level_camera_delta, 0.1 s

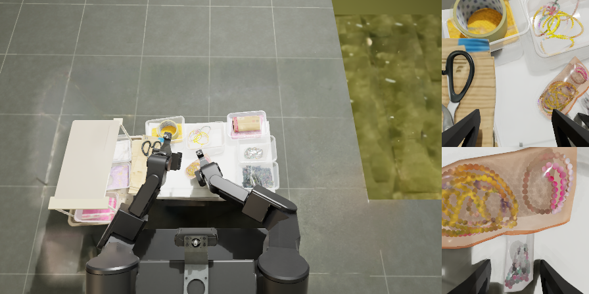R -40 1296 395, -7 98 17, 91 -1 42, 46. L -187 1170 440, 9 87 48, 99 -1 -17, 68. Camera 1311, 1 92 38, 100 -1 0

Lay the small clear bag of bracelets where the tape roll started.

R505506501499502500501 L500500500500500500501
